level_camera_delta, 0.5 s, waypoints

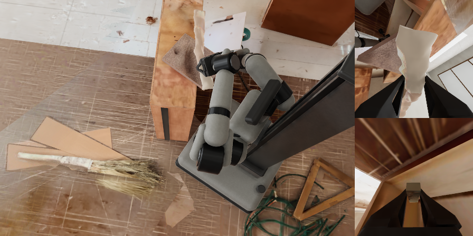R 63 1693 830, -30 92 24, -61 1 -79, 28. L 95 1021 528, -50 82 28, -80 -32 -50, 40. Camera 1743, 0 95 30, 100 0 0

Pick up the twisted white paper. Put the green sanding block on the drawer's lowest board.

R494502502500500502472 L516504508500500499460
